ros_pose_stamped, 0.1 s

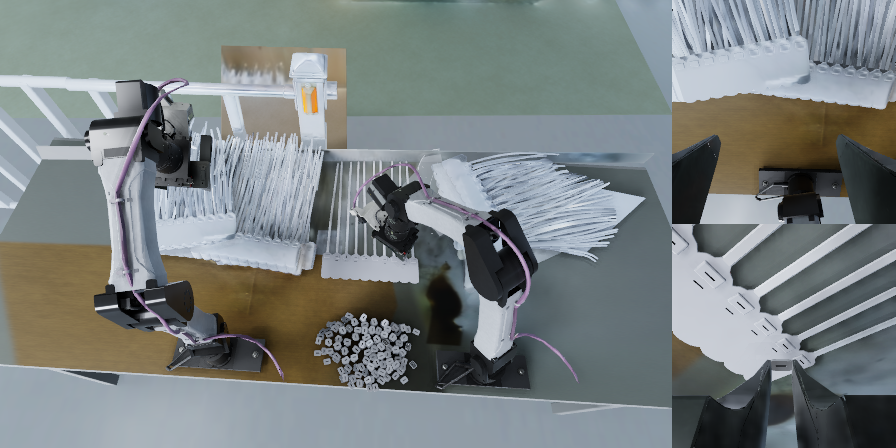R 276 -126 35, 3 2 -100, 83 -56 2, 15. L 272 359 317, 48 2 -87, 3 -100 -1, 87. Camera -173 29 969, 49 2 -87, 6 -100 1
right_pose: {position: {x: 0.2757, y: -0.1259, z: 0.0353}, orientation: {x: 0.884, y: 0.467, z: 0.017, w: 0.000}}
right_gripper: {position: 0.0150}
left_pose: {position: {x: 0.2725, y: 0.3586, z: 0.3172}, orientation: {x: -0.968, y: -0.011, z: -0.251, w: 0.008}}
left_gripper: {position: 0.0870}

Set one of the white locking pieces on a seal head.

right_pose: {position: {x: 0.2800, y: -0.1253, z: 0.0362}, orientation: {x: 0.883, y: 0.468, z: 0.021, w: -0.004}}
right_gripper: {position: 0.0000}
left_pose: {position: {x: 0.2725, y: 0.3586, z: 0.3173}, orientation: {x: -0.968, y: -0.011, z: -0.251, w: 0.008}}
